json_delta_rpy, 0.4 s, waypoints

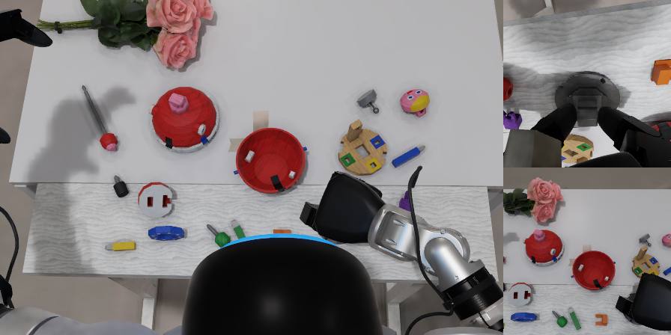R 222 -81 34, 27 -5 -96, 17 99 0, 19, tips -8 65 125, -13 92 123, -48 36 55. L 301 275 310, -4 -61 -79, 89 -38 24, 95, tips 28 30 122, 26 141 128, 51 47 52. Camera -1 2 845, 35 5 -93, -1 -100 -6

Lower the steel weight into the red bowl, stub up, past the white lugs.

{"right": {"position": {"x": 26.2, "y": 31.8, "z": 58.4}, "rotation": {"roll": 0.6, "pitch": 0.0, "yaw": 11.0}, "grip": 0.00}, "left": {"position": {"x": 0.0, "y": 0.0, "z": -0.2}, "rotation": {"roll": 0.0, "pitch": 0.1, "yaw": 0.0}}}
